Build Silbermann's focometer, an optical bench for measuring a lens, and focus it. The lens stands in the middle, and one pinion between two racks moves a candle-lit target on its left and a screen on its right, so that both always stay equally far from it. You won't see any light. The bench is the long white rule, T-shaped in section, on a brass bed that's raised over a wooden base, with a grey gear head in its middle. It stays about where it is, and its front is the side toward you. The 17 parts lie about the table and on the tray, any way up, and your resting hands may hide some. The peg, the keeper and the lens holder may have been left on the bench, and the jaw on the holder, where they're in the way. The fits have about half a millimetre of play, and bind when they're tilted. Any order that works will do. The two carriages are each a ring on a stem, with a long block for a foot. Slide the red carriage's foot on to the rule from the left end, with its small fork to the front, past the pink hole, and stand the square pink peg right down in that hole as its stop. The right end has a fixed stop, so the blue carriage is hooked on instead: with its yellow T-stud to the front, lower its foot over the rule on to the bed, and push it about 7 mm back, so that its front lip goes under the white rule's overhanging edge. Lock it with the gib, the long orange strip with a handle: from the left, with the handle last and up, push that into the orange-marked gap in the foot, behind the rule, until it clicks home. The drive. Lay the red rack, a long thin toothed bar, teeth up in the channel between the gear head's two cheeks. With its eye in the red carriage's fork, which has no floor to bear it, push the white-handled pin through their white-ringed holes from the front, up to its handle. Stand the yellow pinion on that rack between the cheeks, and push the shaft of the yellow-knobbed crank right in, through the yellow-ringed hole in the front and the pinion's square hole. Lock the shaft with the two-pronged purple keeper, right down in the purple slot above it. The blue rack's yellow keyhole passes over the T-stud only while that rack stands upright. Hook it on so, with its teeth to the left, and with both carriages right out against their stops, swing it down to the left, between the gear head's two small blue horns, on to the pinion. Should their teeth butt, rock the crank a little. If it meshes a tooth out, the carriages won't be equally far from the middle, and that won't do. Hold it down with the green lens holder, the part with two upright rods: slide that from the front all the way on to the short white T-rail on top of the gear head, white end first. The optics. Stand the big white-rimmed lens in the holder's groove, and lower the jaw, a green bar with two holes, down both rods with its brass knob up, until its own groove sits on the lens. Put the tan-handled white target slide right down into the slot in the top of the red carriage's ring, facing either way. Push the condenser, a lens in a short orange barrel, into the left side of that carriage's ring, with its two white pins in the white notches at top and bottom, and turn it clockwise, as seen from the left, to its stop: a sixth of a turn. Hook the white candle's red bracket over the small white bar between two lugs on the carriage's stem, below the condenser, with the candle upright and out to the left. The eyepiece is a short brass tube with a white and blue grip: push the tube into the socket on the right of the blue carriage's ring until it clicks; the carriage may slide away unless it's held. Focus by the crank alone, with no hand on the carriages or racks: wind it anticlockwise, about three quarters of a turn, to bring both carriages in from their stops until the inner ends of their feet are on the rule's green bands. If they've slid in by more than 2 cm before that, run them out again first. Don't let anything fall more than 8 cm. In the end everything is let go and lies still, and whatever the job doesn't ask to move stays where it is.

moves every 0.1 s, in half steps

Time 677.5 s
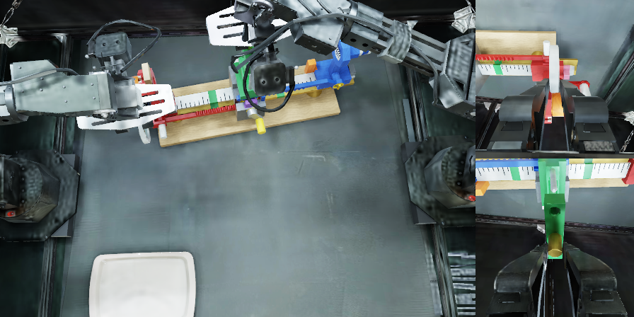C575 R500652348490595529402496480015 L452665314495597525402500480008

R496506502
R496508502
R496510500
R496508500
R496508502
R496508502
R496508502
R496508500
R498510502
R506488508496504502490
R513468515494506508490
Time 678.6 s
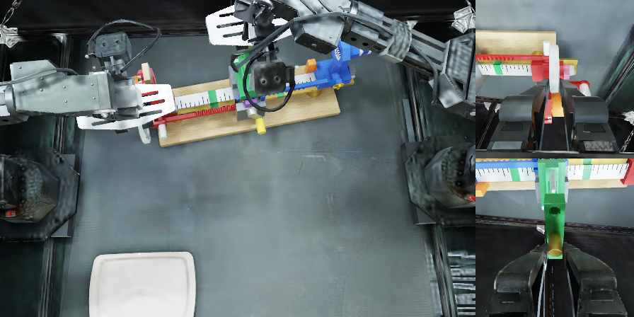C575 R501651347490596527402495480015 L452665314495597525402500480008

R523466519485512513490 L491490516502490508493
R533468524479514517490 L480478533501480516493
R533472524475516521490 L470460547501470520493
R533478520473518523490 L461448554501466520493
R523486513479512517490 L472460539501474514493
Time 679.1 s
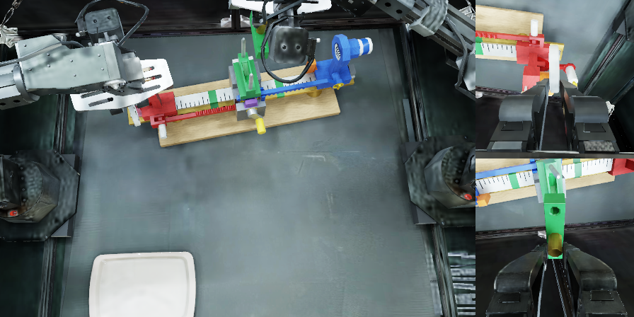C575 R506645352478597514403479492015 L447658321480595523407489465008

R521482511479512517490 L468456534501474514493
R522480509477514521490 L464448536501470516493
R520482509483514517490 L468458530501474514493
R523476513483516519490 L464454530499472514493
R523470511479518523490 L462446530499468516493
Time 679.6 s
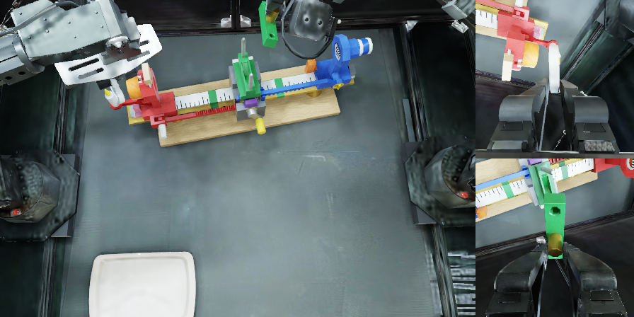C575 R511640353464593504407464504015 L441649328466592518417479449008

R527462513475520529490 L476450537499472514493
R531458518474524531490 L498460538497480510493
R527460515477522529490 L534482532498494502493
R524464509479520527490 L559496529498506496493
R518474505481514521490 L561502523500510494493
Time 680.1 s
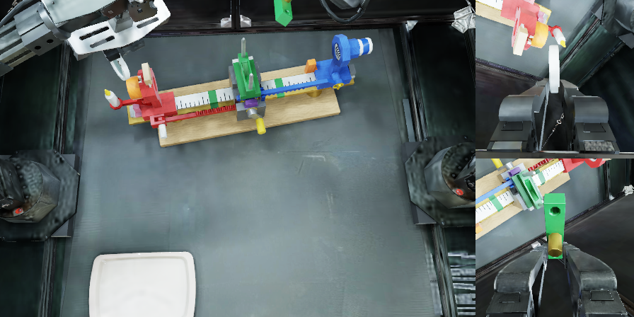C575 R517630356445583497419447523015 L446644336462591513422476443008

R516480507483514519490 L567508519500514492493
R514484509481514519490 L573512520501514490493
R515484511481514519490 L579516520499518488493
R509492510487510511490 L552510511500512492493
R507508512483510511490 L552510509500512492493
